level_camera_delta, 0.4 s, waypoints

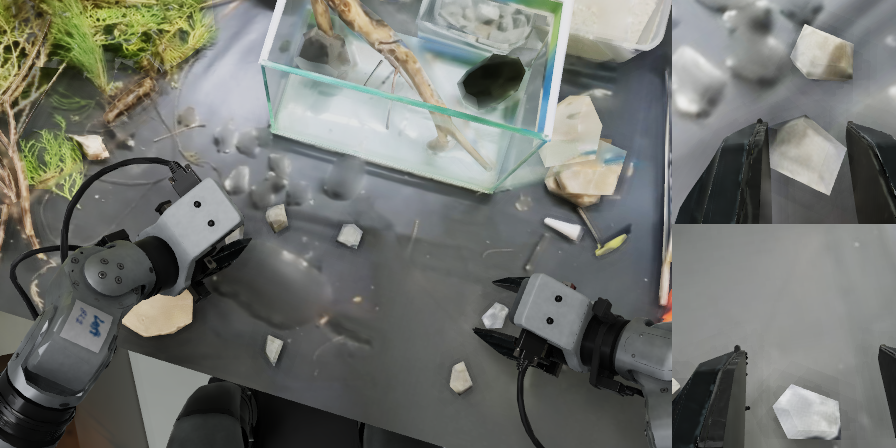R 192 668 39, -64 71 29, 41 0 91, 45. L -63 677 117, 56 72 41, 60 -2 -80, 25. Camera 713, 5 98 18, 100 -6 0

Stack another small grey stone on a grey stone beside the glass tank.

R510498496500501500501 L509495502501503500475
